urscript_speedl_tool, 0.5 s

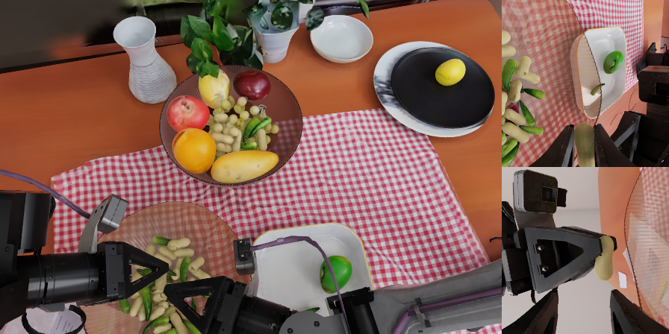R -93 512 56, -94 11 31, 9 99 -6, 36. L -130 528 91, 74 64 20, 65 -76 1, 13. Camera 698, 0 91 42, 100 0 0

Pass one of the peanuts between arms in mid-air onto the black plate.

speedl(in_tool([-0.005, 0.007, 0.031, -0.01, 0.02, 0.06]), a=5) # right
rq_move(154) # right
speedl(in_tool([0.000, 0.000, 0.000, 0.00, 0.00, 0.00]), a=5) # left
rq_move(231) # left
